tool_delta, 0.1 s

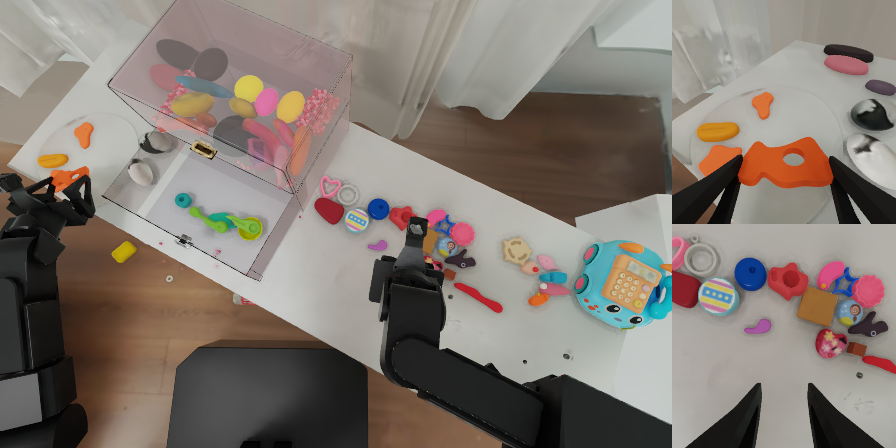R 120 554 58, 14 91 40, 98 -7 -18, 35. L -537 602 237, -7 38 92, 100 1 7, 65. Camera 686, 1 97 24, 100 -1 0

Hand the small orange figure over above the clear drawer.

R487565515491500520499 L466496518502497500494
